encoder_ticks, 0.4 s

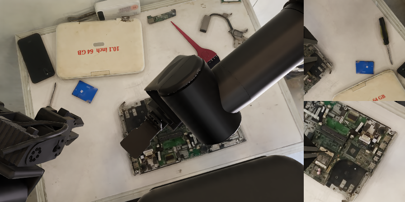R joints 81 -160 -75 -134 -50 75 32, 289 -23 105, 6 0 -100, 85 53 5, 5. L joints -52 80 -59 -155 170 -32 77, 301 194 188, 19 -19 -96, 73 -63 27, 22. Camera 167 47 755, 26 -7 -96, -25 -97 0
2967,228,1196,528,1477,2905,2413,5,1453,2960,1381,280,3986,1685,2929,22

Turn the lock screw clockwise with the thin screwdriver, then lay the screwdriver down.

3068,226,1079,574,1311,3045,2251,0,1453,2960,1381,280,3986,1685,2929,22
